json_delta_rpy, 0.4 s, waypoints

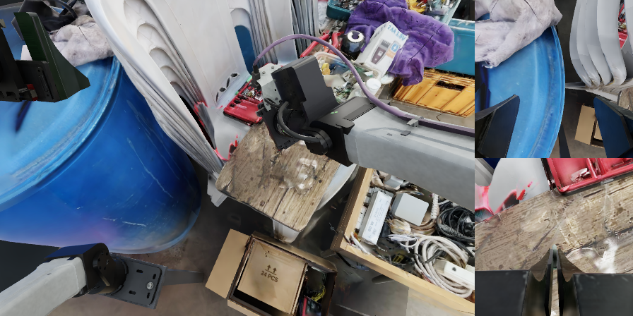R 361 28 78, 49 49 -72, 70 -71 -1, 4. L 276 364 305, 82 1 -57, 2 -100 0, 87. Camera 62 0 558, 42 18 -89, 20 -97 -10

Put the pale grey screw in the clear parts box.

{"right": {"position": {"x": 142.0, "y": -53.7, "z": 50.1}, "rotation": {"roll": 1.2, "pitch": -1.5, "yaw": -15.3}, "grip": 0.00}, "left": {"position": {"x": 0.1, "y": -0.1, "z": 0.3}, "rotation": {"roll": 0.0, "pitch": -0.1, "yaw": -0.1}}}
